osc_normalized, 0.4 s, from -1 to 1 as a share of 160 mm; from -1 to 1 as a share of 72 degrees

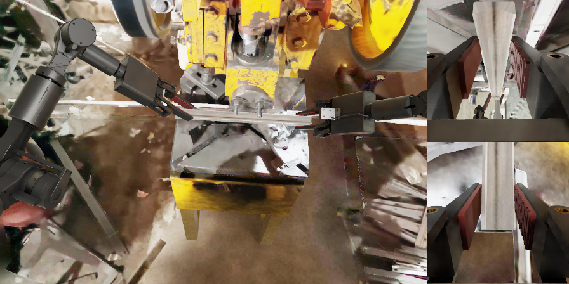R 580 -225 60, 35 54 -77, 91 0 42, 30. L 582 97 70, 0 -71 -70, 100 0 0, 28. Camera -16 -18 935, 50 4 -86, 7 -100 0

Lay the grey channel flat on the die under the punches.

[0.003, 0.003, 0.005, -0.007, 0.003, -0.003, -0.32, 0.002, 0.000, 0.005, -0.005, 0.000, -0.002, -0.32]
